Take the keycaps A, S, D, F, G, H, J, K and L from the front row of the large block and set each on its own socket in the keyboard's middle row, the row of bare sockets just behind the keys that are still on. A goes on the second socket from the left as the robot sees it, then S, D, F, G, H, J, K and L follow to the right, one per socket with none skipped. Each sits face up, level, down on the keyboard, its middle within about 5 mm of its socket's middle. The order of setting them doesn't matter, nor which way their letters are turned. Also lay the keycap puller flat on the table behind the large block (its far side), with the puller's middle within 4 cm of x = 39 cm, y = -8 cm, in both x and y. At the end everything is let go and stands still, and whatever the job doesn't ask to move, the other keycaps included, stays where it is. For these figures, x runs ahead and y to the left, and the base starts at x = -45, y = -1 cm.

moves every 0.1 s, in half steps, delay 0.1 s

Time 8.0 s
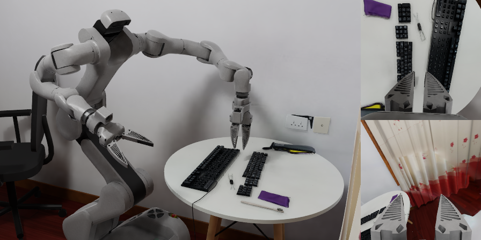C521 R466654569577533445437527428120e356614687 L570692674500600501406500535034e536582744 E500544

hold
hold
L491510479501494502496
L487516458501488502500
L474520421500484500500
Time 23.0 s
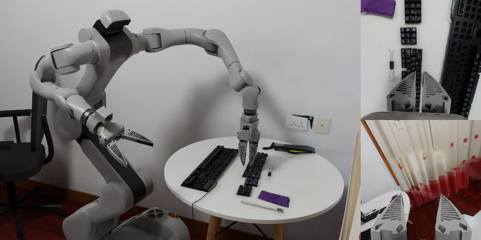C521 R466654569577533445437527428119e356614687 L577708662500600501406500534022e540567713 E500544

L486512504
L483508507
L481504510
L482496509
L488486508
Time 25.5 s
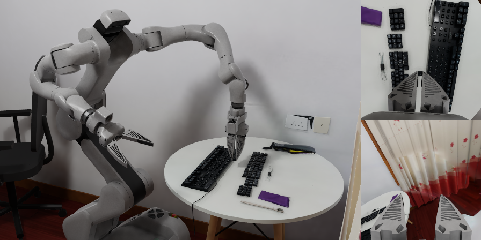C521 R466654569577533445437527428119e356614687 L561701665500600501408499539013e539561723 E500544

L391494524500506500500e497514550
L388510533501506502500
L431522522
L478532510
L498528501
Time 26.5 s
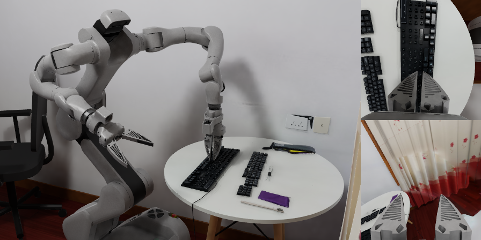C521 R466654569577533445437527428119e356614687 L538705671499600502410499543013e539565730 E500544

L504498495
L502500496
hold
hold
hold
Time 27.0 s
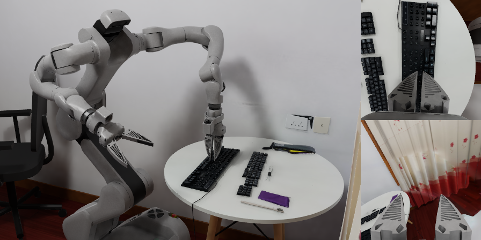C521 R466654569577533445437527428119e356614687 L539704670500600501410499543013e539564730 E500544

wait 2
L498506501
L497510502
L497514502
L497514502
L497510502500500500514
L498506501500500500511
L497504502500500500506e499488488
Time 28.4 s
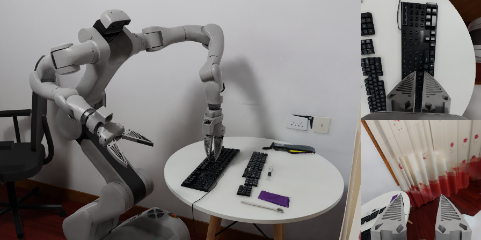C521 R466654569577533445437527428119e356614687 L539705670499600501409499542023e539562729 E500544

L586490489499494498500
L604492487499494498500
L613494485499494498500
L613498483500494500500
L614504484502494499500
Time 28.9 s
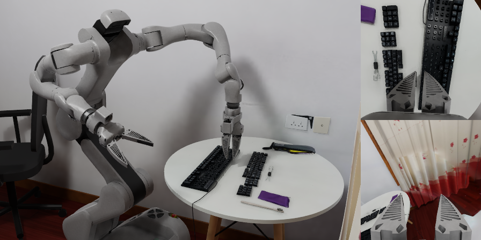C521 R466654569577533445437527428119e356614687 L562702667499600501407499537023e539560724 E500544

L613510485502494499500
L565522490e505532471
L521532496e506532491
L494536509
L500524507
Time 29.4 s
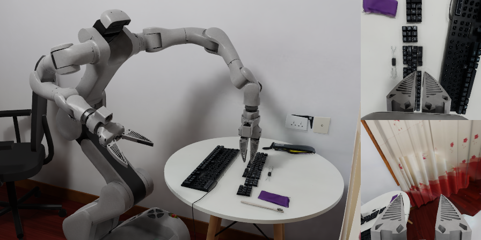C521 R466654569577533445437527428119e356614687 L578706665499600501406499534023e540566716 E500544

L503510501
L504504499
L504502499
L504502499
L503502498
L503502498
hold
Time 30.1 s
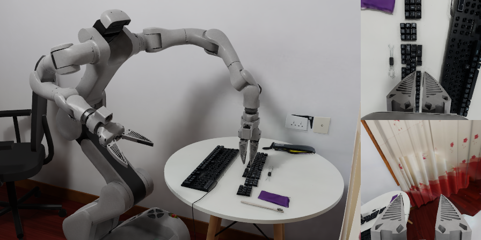C521 R466654569577533445437527428119e356614687 L578708665499600501406499534023e540567716 E500544

hold
hold
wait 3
L497506502
L493512504
L487516506
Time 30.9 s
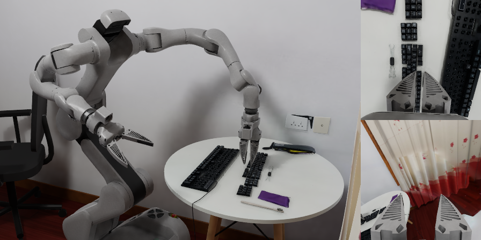C521 R466654569577533445437527428119e356614687 L579708665500600501406500534023e540567716 E500544

L481516508
L481512510
L480508513
L488496510
L491486508
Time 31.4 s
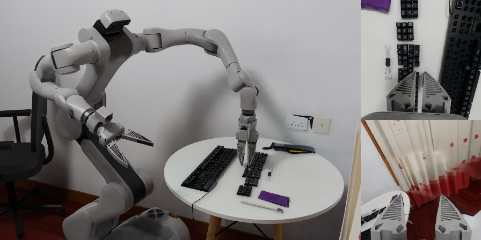C521 R466654569577533445437527428119e356614687 L576710666500600500406500534023e540568717 E500544

L508490502
L519498497
L516512495
L504522499
L498518501500500500495
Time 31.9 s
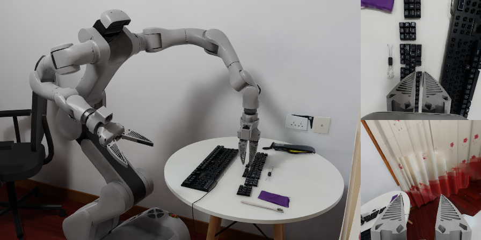C521 R466654569577533445437527428119e356614687 L578709665499600501406499533023e540567716 E500544

L500508500500500500495
L500504500500500500494
L498504501500500500494
L498504501500500500494
L498504501500502500495
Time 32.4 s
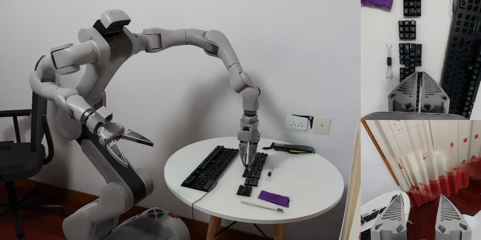C521 R466654569577533445437527428119e356614687 L578710665500600501406499533013e540568716 E500544

hold
hold
L497494502500500500507
L495486503
L484468505502502499500
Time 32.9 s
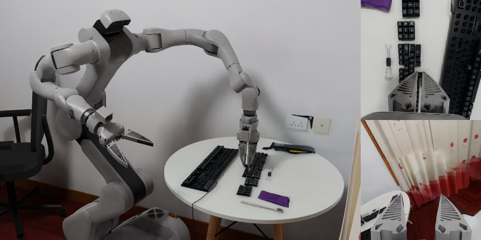C521 R466654569577533445437527428119e356614687 L577710665500600500406500534012e540568717 E500544

L475456509502504499500
L444450513500506500500
L416450522500506500500
L397464525500504500500
L395478526499504498500e491498563
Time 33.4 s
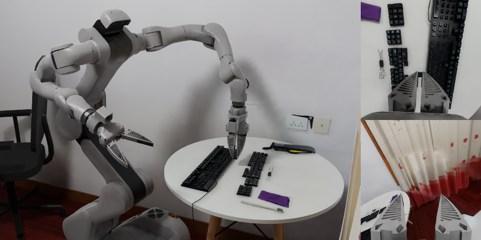C521 R466654569577533445437527428119e356614687 L562701669499600501408499539012e539561726 E500544

L393492527500506500500e493514555
L389508532501506502500
L432522524
L477532513
L499526506
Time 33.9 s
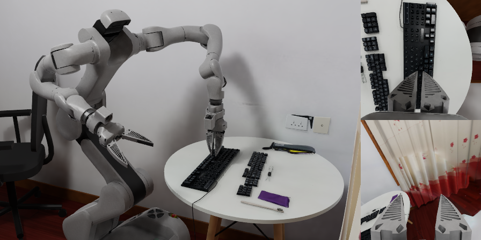C521 R466654569577533445437527428119e356614687 L540701674500600501410500543012e537563736 E500544

L500518500
L502508499
L503504498e502494492
L503502498e502492492
L506496494
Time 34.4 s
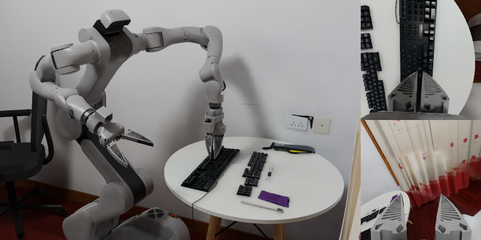C521 R466654569577533445437527428119e356614687 L540705675499600501410499543012e538565735 E500544

L504496495
hold
hold
hold
hold
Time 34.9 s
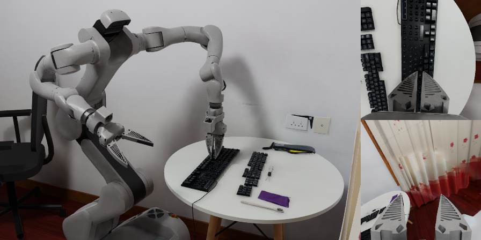C521 R466654569577533445437527428119e356614687 L540704674500600501410499543012e538564734 E500544

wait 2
L501506502
L501512502
L501514502
L499514503
L499510503500500500514
L499506503502500499512
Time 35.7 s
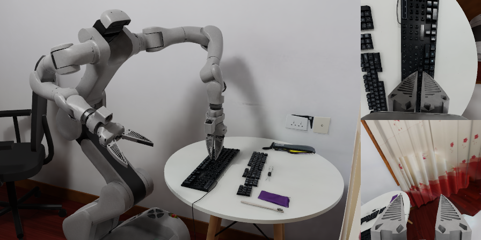C521 R466654569577533445437527428119e356614687 L540706674500600501409499543015e538565734 E500544

L499504503502500499507e501492490
L499502503e501488490
L508488494
L507482496
L531482496500498500500
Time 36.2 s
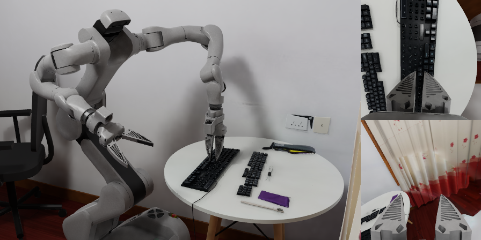C521 R466654569577533445437527428119e356614687 L540706674499600501409499542023e538563732 E500544

L553484496500494500500
L584490490499494498500
L602494488499494498500
L611494487501494497500
L611498487502494499500
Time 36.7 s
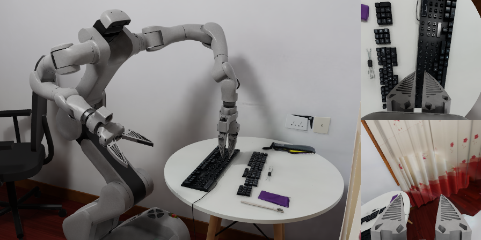C521 R466654569577533445437527428119e356614687 L557702672499600501408499538023e538561730 E500544

L611504487500494500500
L612510488500494500500e508528454
L565522493
L514540503
L497532502
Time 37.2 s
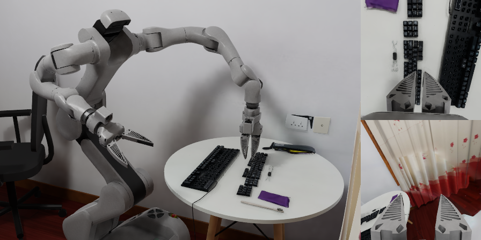C521 R466654569577533445437527428119e356614687 L580704669499600501406499534023e540565721 E500544

L500520500
L500510500
L501506497
hold
hold
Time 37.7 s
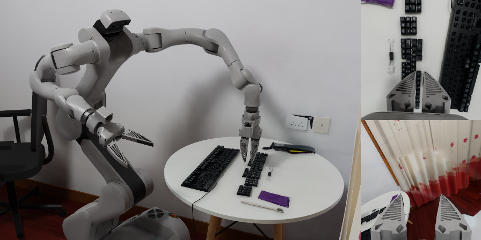C521 R466654569577533445437527428119e356614687 L580708669499600501406499534023e540567720 E500544

hold
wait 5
L497506502
L493512504
L487514506
L484514508
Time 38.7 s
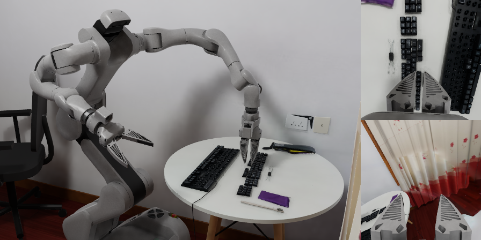C521 R466654569577533445437527428119e356614687 L580709669500600500406500534023e540567720 E500544

L482510509
L480506513
L486496512
L491488508
L508490502
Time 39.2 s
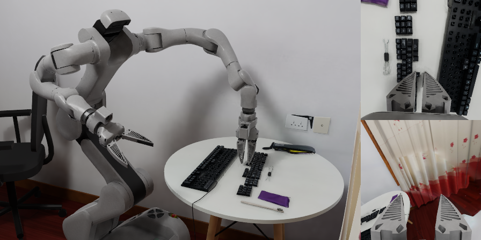C521 R466654569577533445437527428119e356614687 L577709670499600500406499534023e540568721 E500544

L521496496
L516510495
L505520497
L501516502502500499495
L501508502502500499495
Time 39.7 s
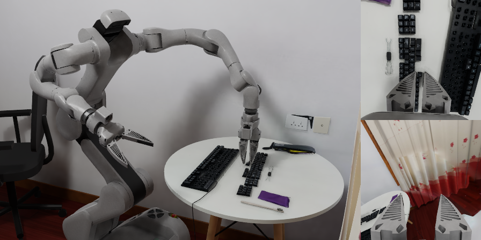C521 R466654569577533445437527428119e356614687 L579710670499600501406499534022e540568720 E500544

L501504502500500500494
L501502502500500500494
L501502502500500500494
L501502502500500500495
L501502502502500499495
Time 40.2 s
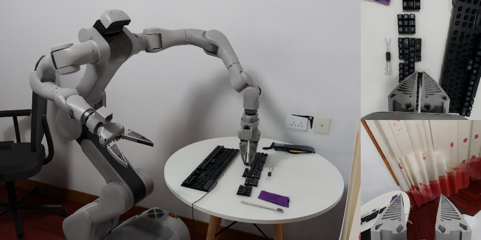C521 R466654569577533445437527428119e356614687 L579711670499600501406499534013e540569719 E500544

hold
L498492501500500500507
L497484502
L486468504500502500500
L474456508502506499500
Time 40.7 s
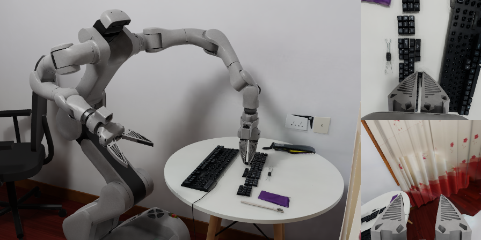C521 R466654569577533445437527428119e356614687 L578709670499600501406499534013e540567721 E500544

L441452515502506499500
L413452521499506498500
L397466525498506501500
L392478526500504500500
L391492527500504500500e490514554
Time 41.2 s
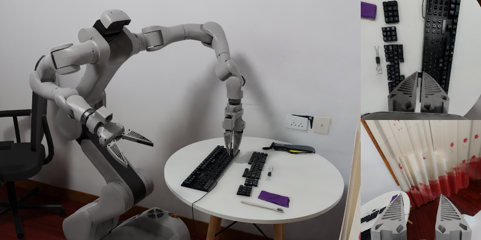C521 R466654569577533445437527428119e356614687 L559700674500600501408500540013e538561733 E500544

L391502527501506502500e491524549
L432526524
L473536513
L493528507
L494518502
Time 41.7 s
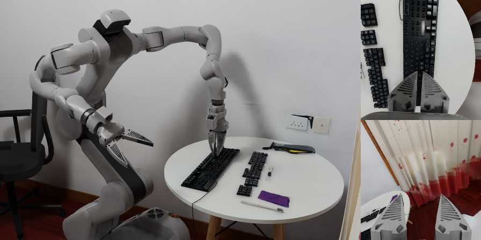C521 R466654569577533445437527428119e356614687 L543703678500600501410500543013e536564740 E500544

L496508498
L496504498
L497502499
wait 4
L497506499
L497510499
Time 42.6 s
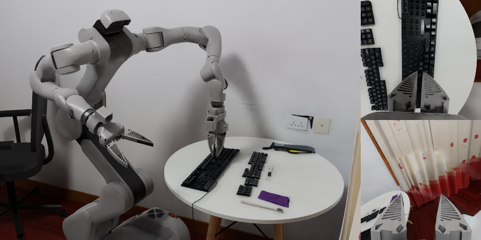C521 R466654569577533445437527428119e356614687 L542704678500600501410499543013e537566739 E500544

L497512499
L499510498
L501508497499500498514
L501504497499500498511
L497502499500500500506
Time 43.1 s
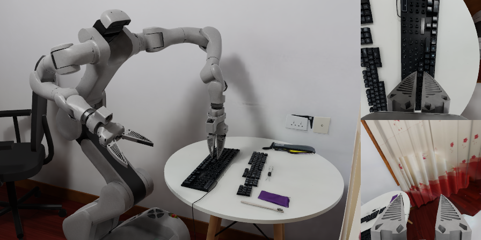C521 R466654569577533445437527428119e356614687 L542706678500600501409500542020e537566739 E500544

L498498501
L502490499e501484494
L504482499e499478496
L536478488499498498500
L553484489500496500500
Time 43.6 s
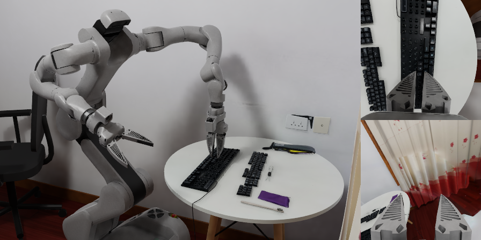C521 R466654569577533445437527428119e356614687 L542705679499600501409499542023e537564738 E500544

L585488487499494498500
L605490485499494498500
L614494484499494498500
L614496484499494498500
L614502487501494497500
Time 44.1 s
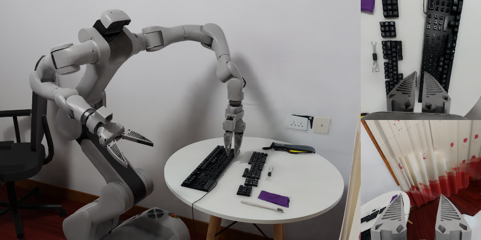C521 R466654569577533445437527428119e356614687 L564702676499600501407498536023e538563733 E500544

L613506485501494497500e511528452
L568522491e509534470
L515542504
L496532505
L502518499
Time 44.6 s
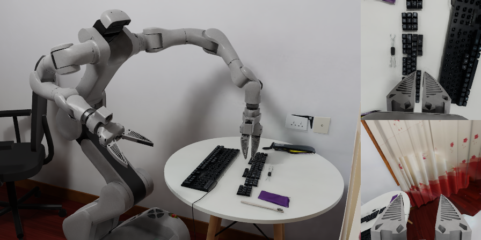C521 R466654569577533445437527428119e356614687 L581706674500600501406499533023e540567725 E500544

L503510498
L503504498
hold
hold
hold
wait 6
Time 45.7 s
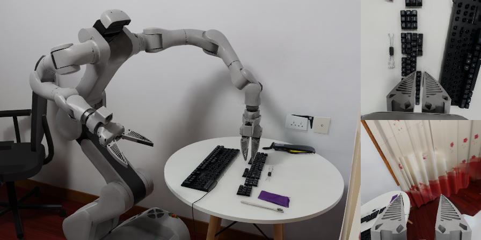C521 R466654569577533445437527428119e356614687 L582708674500600501406499533023e540569724 E500544

L497506502
L492514506
L487514506
L486512507
L482508509
L479504512
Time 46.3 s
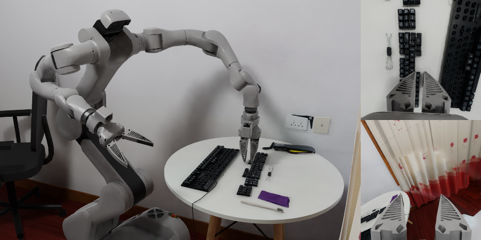C521 R466654569577533445437527428119e356614687 L580710674501600501406500534023e540569725 E500544

L482494509
L488486508
L506490501
L519498497
L514510496
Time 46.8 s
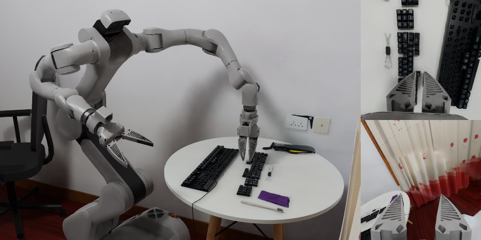C521 R466654569577533445437527428119e356614687 L580708675500600501406500534023e540569726 E500544

L502520499
L497516502501500502495
L497506499500500500495
L497502499498500501494
L496502501499500503494
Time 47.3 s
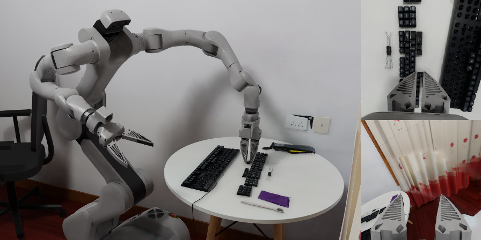C521 R466654569577533445437527428119e356614687 L581711674500600501406500534017e540570724 E500544

L497502502501500502494
L498500501500500500495
L498500501500500500495
hold
L501500502500500500507
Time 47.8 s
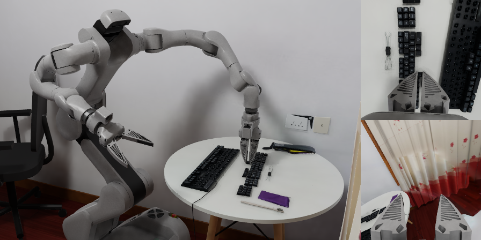C521 R466654569577533445437527428119e356614687 L581711674500600501406500534013e540570725 E500544

L498492501
L497484502
L484470505500502500500
L474458508500504500500
L444452513500506500500
